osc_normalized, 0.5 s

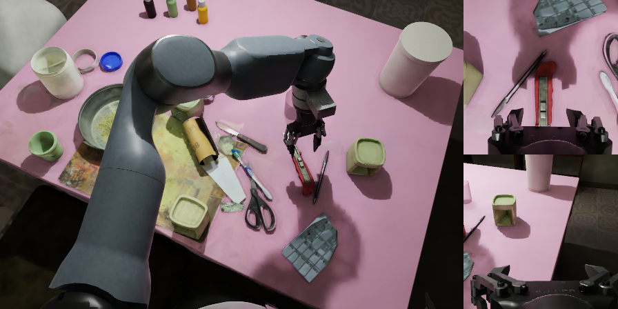R 305 -327 176, 79 22 -58, 28 -96 2, 103. L 533 59 76, -23 -21 -95, -67 75 0, 63. Camera 91 72 971, 36 17 -92, 41 -91 0

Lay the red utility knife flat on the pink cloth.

[0.000, 0.000, 0.000, 0.000, 0.000, 0.000, -1.00, -0.060, -0.057, -0.319, 0.000, 0.000, 0.000, -0.13]
